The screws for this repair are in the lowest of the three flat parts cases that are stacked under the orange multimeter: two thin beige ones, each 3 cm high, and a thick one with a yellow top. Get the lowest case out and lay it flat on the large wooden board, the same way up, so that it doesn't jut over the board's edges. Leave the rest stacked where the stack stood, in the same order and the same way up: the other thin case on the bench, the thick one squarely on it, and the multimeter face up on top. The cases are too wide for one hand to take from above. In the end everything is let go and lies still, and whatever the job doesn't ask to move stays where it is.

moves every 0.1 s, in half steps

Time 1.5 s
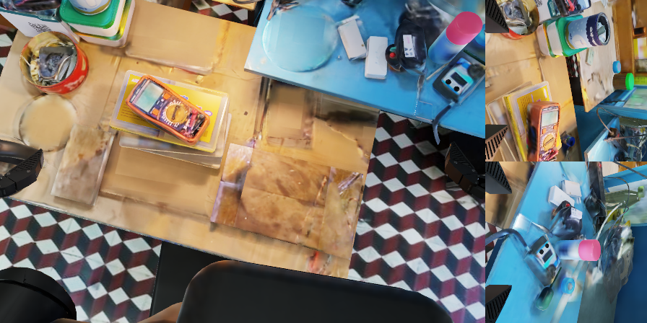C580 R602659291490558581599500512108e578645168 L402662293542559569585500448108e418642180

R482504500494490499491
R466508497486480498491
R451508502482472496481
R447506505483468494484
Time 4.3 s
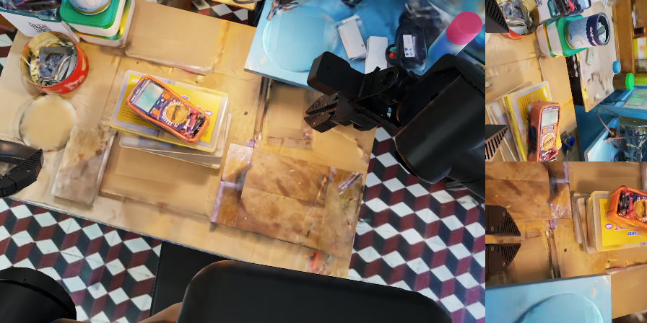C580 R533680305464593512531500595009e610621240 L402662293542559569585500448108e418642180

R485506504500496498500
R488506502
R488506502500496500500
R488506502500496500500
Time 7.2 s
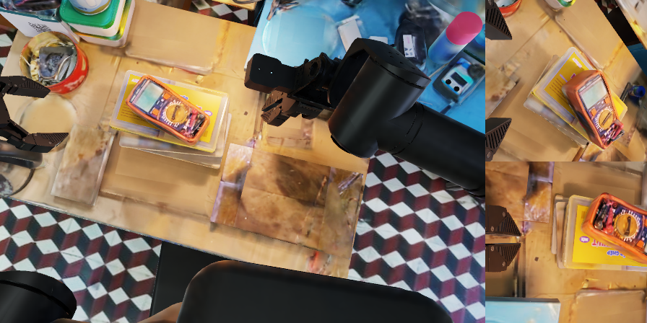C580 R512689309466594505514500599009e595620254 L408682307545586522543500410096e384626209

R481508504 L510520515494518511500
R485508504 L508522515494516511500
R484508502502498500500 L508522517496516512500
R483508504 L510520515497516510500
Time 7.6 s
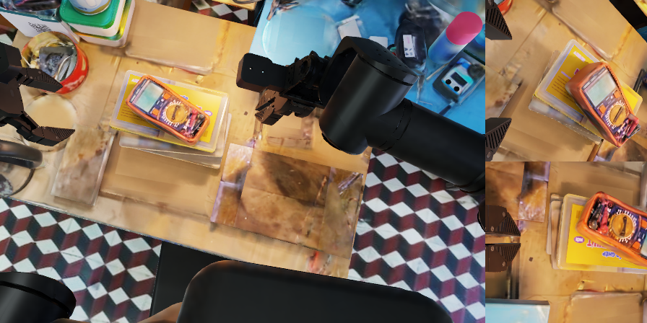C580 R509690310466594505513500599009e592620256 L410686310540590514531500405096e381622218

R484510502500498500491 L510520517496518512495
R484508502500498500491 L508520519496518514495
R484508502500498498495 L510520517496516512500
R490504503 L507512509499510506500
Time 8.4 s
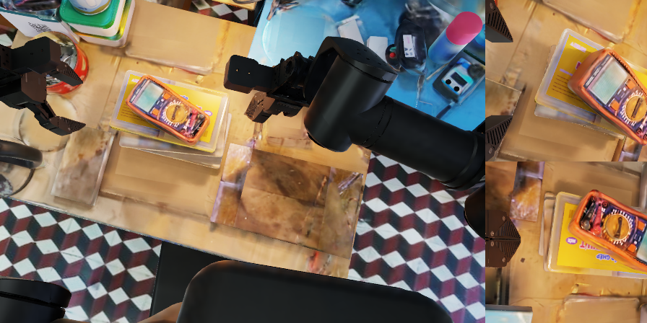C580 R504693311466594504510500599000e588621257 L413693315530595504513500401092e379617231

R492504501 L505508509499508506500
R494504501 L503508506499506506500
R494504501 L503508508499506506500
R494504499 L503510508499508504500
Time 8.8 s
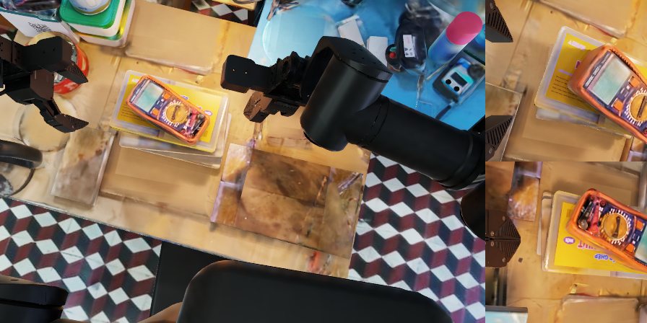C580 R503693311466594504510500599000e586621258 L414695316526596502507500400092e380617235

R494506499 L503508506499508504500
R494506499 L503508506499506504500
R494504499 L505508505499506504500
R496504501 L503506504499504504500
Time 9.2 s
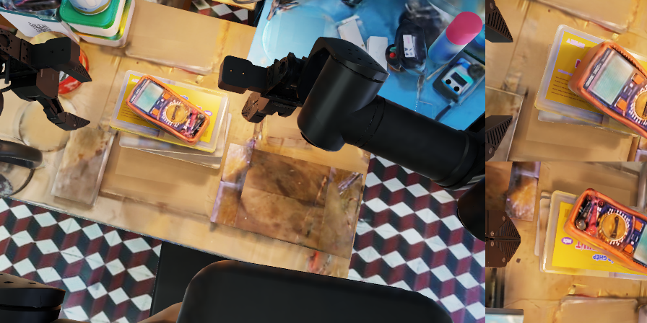C580 R502694311466594504510500599000e586621258 L415696317523597501503500400092e381618237

R496506501 L503506504499504504500
R498504500 L501504504
R496504497 L504506503500504502500
R498504500 L502506502502504502500
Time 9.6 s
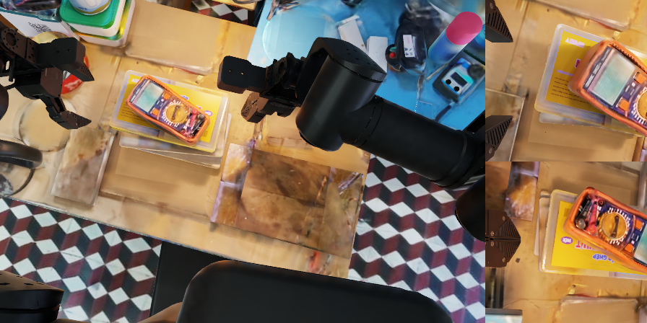C580 R501695311466594504510500599000e585622258 L415697318521598500500500400092e382619239

R496504499 L504508503502504502500
R496504499 L502508502499506504500
R496506499 L504508503499506504500
R498506500 L501508504500504502500
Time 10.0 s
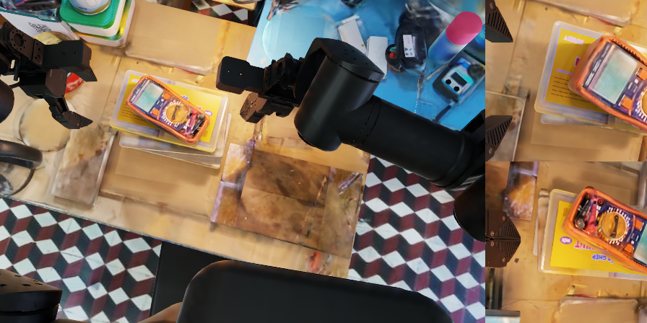C580 R501695311466594504510500599000e585622258 L415699319519598500497500400092e383619240

R498506500 L502508502500504502500
R498504500 L502506502499504504500
L502502502
hold
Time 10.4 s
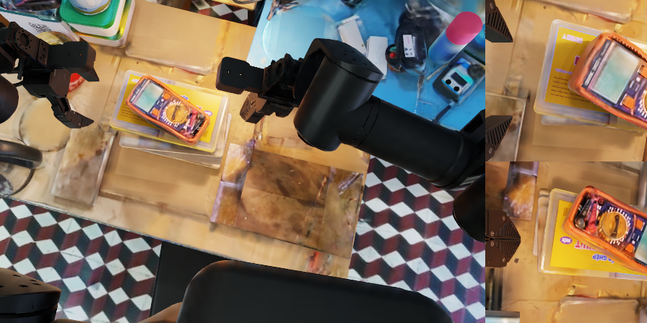C580 R501696311466594504510500599000e584622258 L416700319517599499495500400092e384620241

hold
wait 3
R496512499 L504512501500500498500
R494522499 L508524499501502496500
R495528495 L508530497
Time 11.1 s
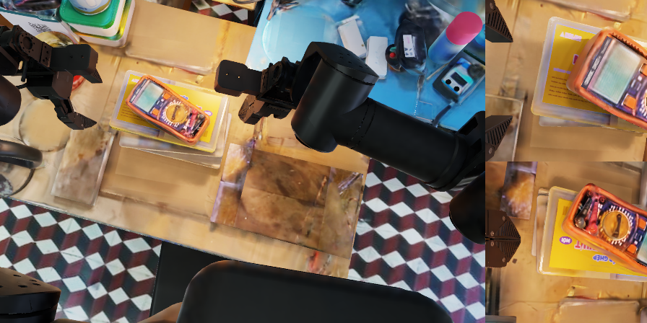C580 R500699311466594504510500599000e583623257 L417703319519598499494500400092e385622241

R494528497 L508528499500500498500
R492528497 L510526501501500496500
R492528497 L508528501499502496500
R494524497 L506522501
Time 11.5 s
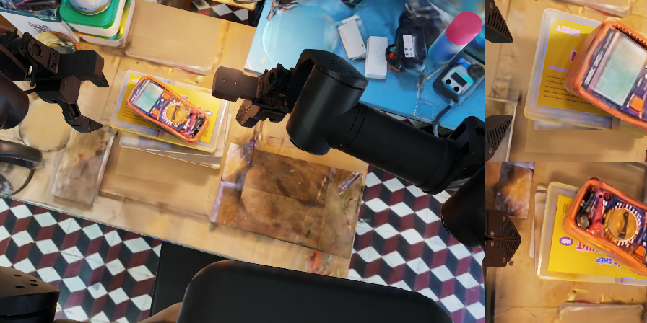C580 R498704311466594504510500599000e581625256 L418708319521598498493500400092e387625241

R496524497 L506522501500500498500
R494526499 L508524501501500496500
R494528499 L508528497
R494522497 L506522499500502498500
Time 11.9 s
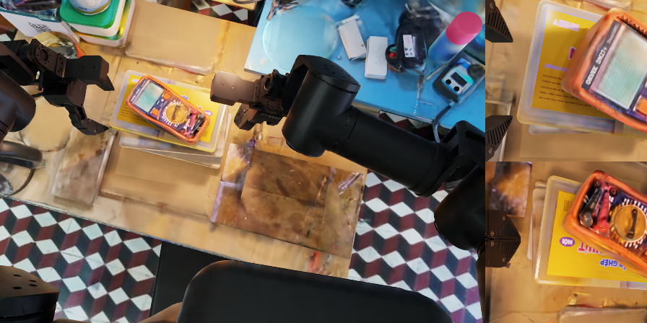C580 R497709311466594504510500599000e579627256 L420714318523597498492500400092e389627242

R496522497 L508522501501502496500
R494524499 L508526503
R494528497 L508528499501500496500
R494522497 L508522499
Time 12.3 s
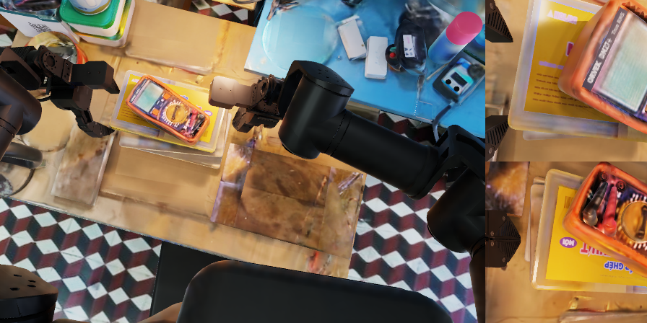C580 R496714311466594504510500599000e577629255 L422718319525597498491500400092e391629243

R496524497 L506522499498500498500
R494524499 L508524501498502498500
R496518497 L504516501
R496512497 L504512503
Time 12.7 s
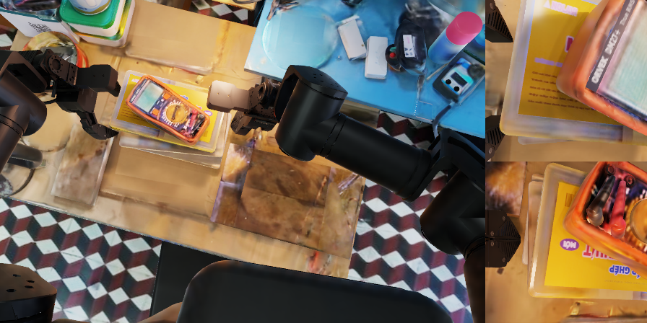C580 R495718311466594504510500599000e576630254 L423722318526596497490500400092e393631244

R498514500 L504514503502500498500
R496512499 L510512499
R494508499 L510508497
R494502501 L515504496
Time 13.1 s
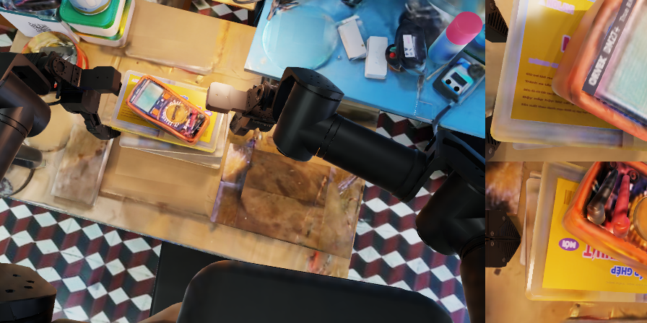C580 R494719311466594504510500599000e574631254 L425724319527596498490500400092e394632244

L517502496
L517500496
L521500497
L520500499
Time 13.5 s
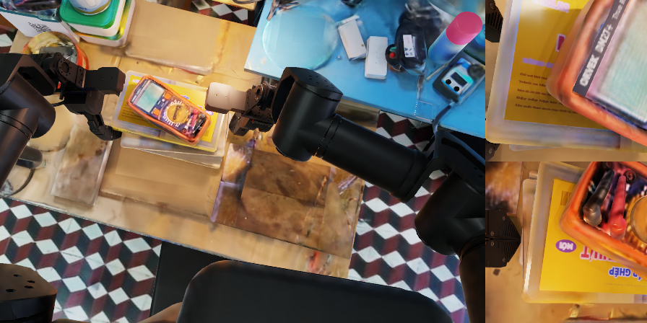C580 R494720311466594504510500599000e574631254 L426724318526597498491500400092e395633244

R496498499 L516500498499502496500
R492498499 L514498498
R490496499500498502500e501492508 L514498498
R488494498e501490508 L514498498501502494500
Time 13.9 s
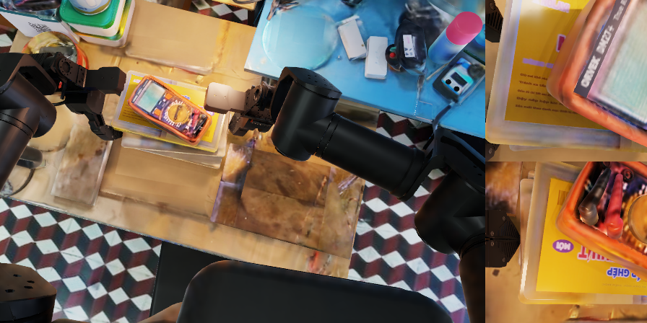C580 R494720311466594503510500599000e574630255 L426724318526596497491500400092e395633244

R486492498 L516498498501502494500
R482492500501498504500 L517498496
R480490499 L517498496
R476488499501496506500 L517498496
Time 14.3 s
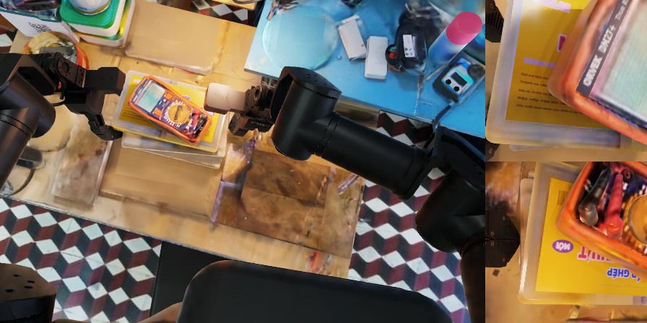C580 R494720311466594504510500599000e574630255 L426724318527596498491500400092e395633244

R474488499501496506500 L519498496499504494500
R472486496501496506500 L521498497499504494500
R468486496501496506500 L523498495499502494500
R466484495501496506500 L525498495
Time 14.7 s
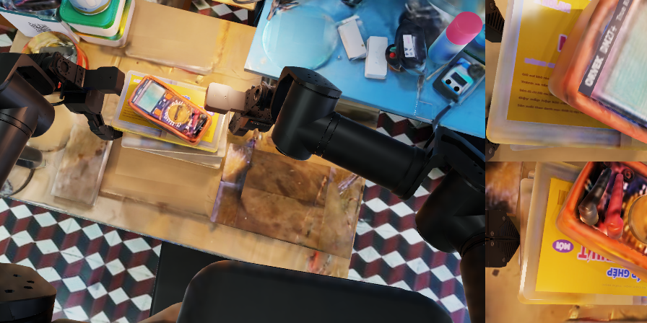C580 R494720311466594503510500599000e574630255 L426724318528596497490500400092e395633244

R462482495501496508500 L529498496501504494500
R464482495501496508500 L527498494501504494500
R464484495501494508500 L527498494501504494500
R464482497501494508500 L527498494501504494500
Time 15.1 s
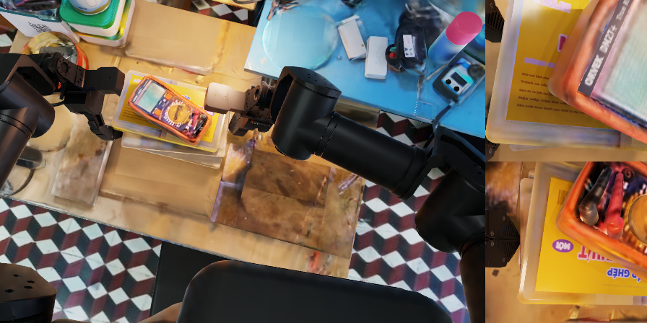C580 R494720311466594503510500599000e574630255 L426724318528596498490500400092e395633244

R464482495501496508500 L527498496499504494500
R464482495501496508500 L527498496499504494500
R464482495501496508500 L527498494499504494500
R464482495501496508500 L527498494501504494500
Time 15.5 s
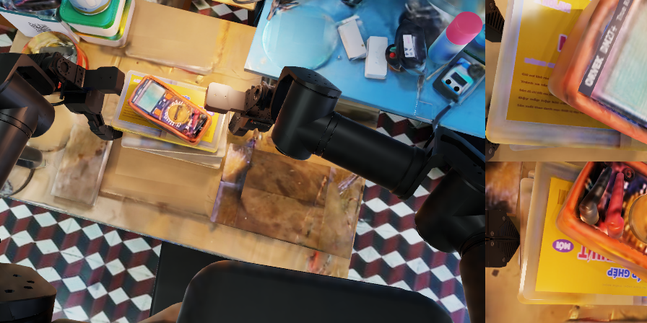C580 R494720311466594503510500599000e574630255 L426724318528596497490500400092e395633244

R464482495501496508500 L527498494501504494500
R464482495501496508500 L527498494501504494500
R464482495501496508500 L527496494499504494500
R464482495501496508500 L527496494499504494500
R456478494501494508500 L533498494499504494500
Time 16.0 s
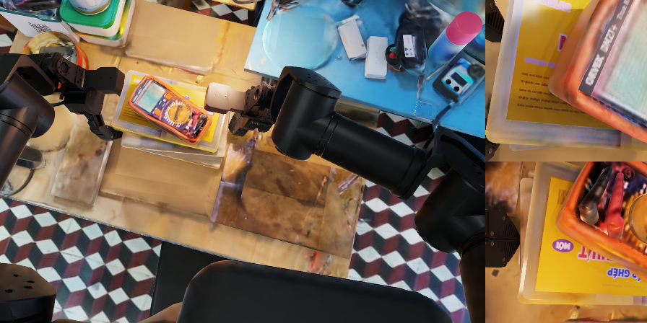C580 R494720311466594503510500599000e574630255 L426724318528596497490500400092e395633244

R448476495501494510500 L539498493499504492500
R443464490502494512500 L536482489501504492500
R438450484504494513500 L530468484501504492500
R500500500500500500500 L500500500500500500500
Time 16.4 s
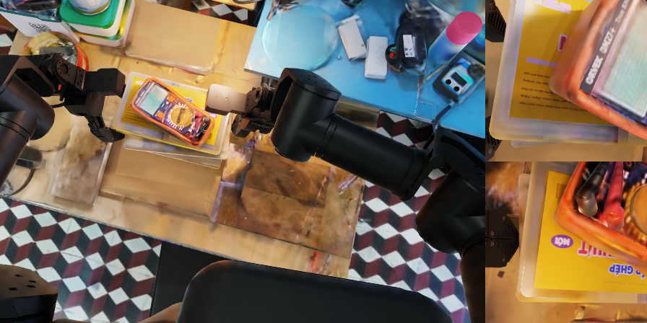C580 R494720310467594503511500599000e574630255 L427723317528596497490500401092e394633242

R500500500 L500500500
R504500501 L516492498
R494494497 L510492497
R498496500 L508496499
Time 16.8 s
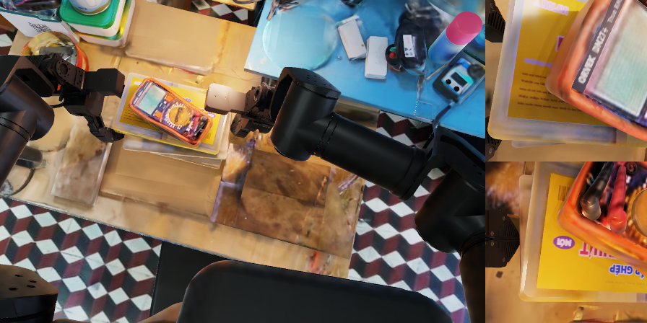C580 R495721310468595503511501599000e574630255 L427723317528596497490500400092e394633242

R498496500 L508496499
R498494500502498502500 L504502501
R500492500503498504500 L502506500500500500500
R500492500 L500508500
R496492499502498502500 L502506500
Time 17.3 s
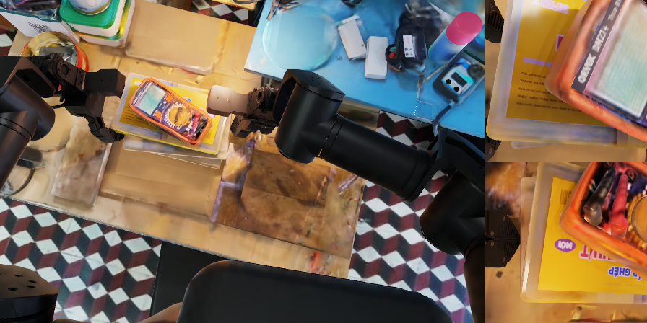C580 R495720310466594504510499599000e576630254 L427723317528596497490500400092e394633242

R492492501 L506502501
R488492500499498504500 L508502499
R486492500 L510500499500500498500
R484490500 L512500498
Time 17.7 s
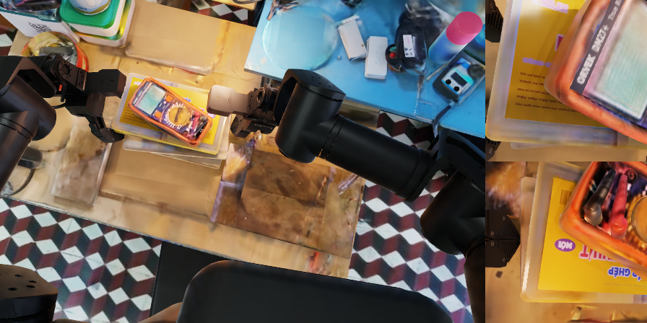C580 R495720310466594504510500600000e576630254 L427724317527596497491500400092e394633242

R482490500 L514500498
R478488499501496504500 L516500498
R476486499501496506500 L518500498501502494500
R472486498501496506500 L520500499501502494500
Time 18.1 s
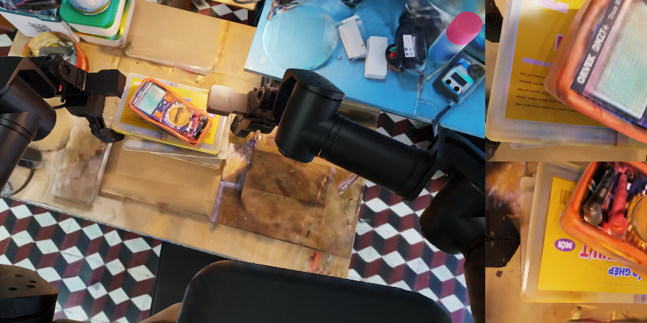C580 R495720310466594504510499600000e575630254 L427724317528596497491500400092e394633242

R470486496501496506500 L523500497
R468484496501496506500 L523500497
R466484495501496508500 L525498497
R462482495501496508500 L527498496501502494500
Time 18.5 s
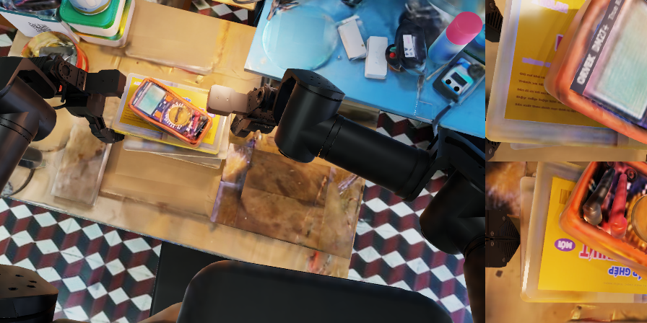C580 R495720310466594504510499600000e575630254 L427724316528596498491500400092e394633242

R460482495501494508500 L529498496501502492500
R460482495501494508500 L529498496501504494500
R460482495501494508500 L529498496499504494500
R460480495501494508500 L529498496499504494500
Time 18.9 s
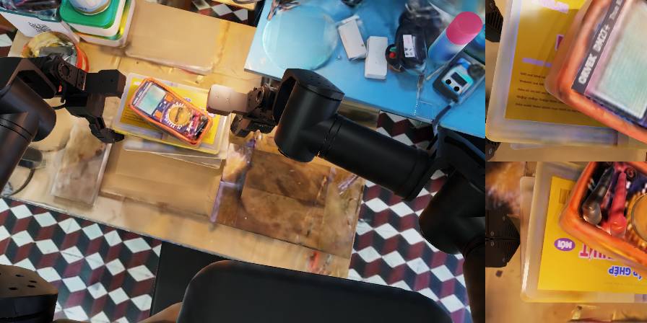C580 R495720310466594504510500600000e575630255 L427724316528596497491500400092e394633242

R460480495501494508500 L529500496501504494500
R460480495501494508500 L529500496501504494500
R460480495501494508500 L529498496501504494500
R460480495503494508500 L529498496501504494500
R460480495503494508500 L529498496501504494500
R458476496503494510500 L531496498501502494500
R456472496503494510500 L531492498501502492500
R454468498503494510500 L530488500501502492500
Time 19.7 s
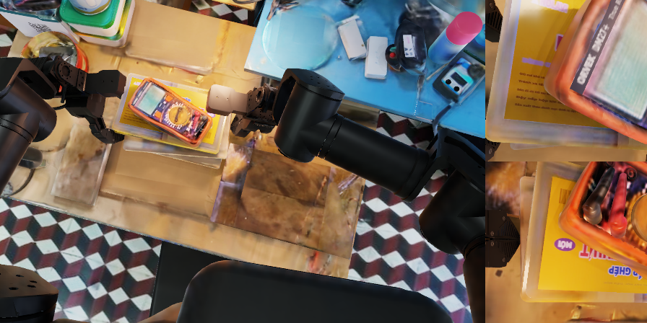C580 R495720310467594504510499600000e575630255 L427724316527596497492500400092e394633242

R454464498503494510500 L530484500501504492500
R454460498503494510500 L532478502501504492500
R456456498503494510500 L530474502501504492500
R456460498503494510500 L532480500501502492500
